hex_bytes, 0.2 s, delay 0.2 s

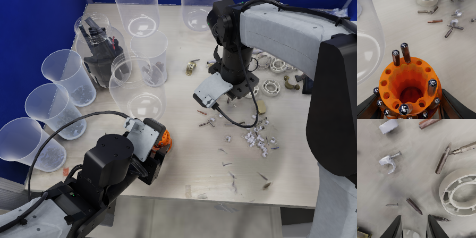R 121 529 332, 8 100 4, -63 2 77, 23. L -64 521 196, 44 57 69, 84 0 -54, 53. Camera 564, -2 90 44, 100 2 0

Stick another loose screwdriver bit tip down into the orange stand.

80180783E800800800C32800800800800800800914
